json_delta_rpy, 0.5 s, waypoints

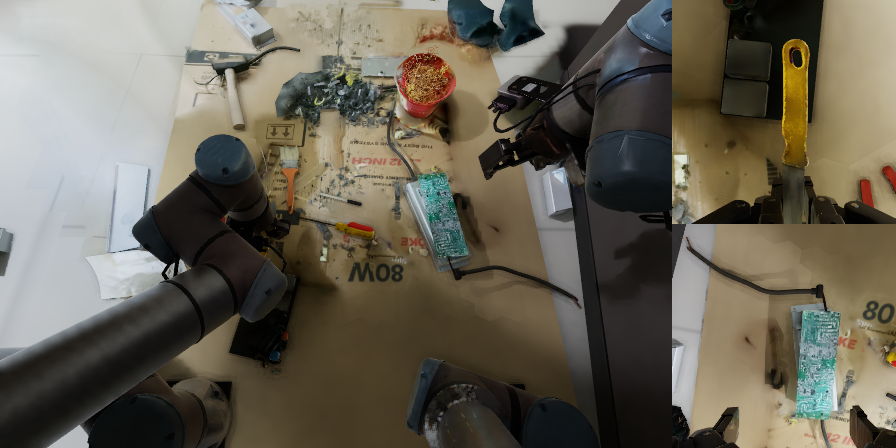R 420 -287 276, 15 2 -99, -17 98 -1, 87. L 366 177 76, 0 0 -100, 13 99 0, 18. Camera 100 14 779, 39 1 -92, 1 -100 0

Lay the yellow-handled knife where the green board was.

{"right": {"position": {"x": 0.2, "y": 0.0, "z": 0.0}}, "left": {"position": {"x": 50.1, "y": -71.7, "z": -6.4}, "rotation": {"roll": 0.0, "pitch": -0.3, "yaw": 37.1}, "grip": 0.00}}
